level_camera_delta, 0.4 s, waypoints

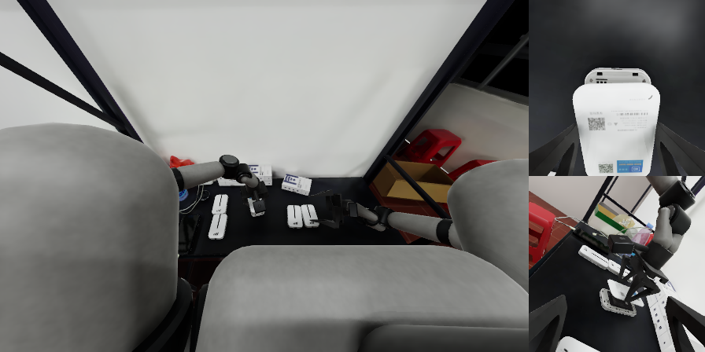R 171 452 283, -100 0 0, -1 -57 82, 79. L -36 553 376, 6 100 -2, -96 5 -29, 62. Base. Camera 608, 0 72 70, 100 0 0

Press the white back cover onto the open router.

R500499501500500500501 L502518500502502506495
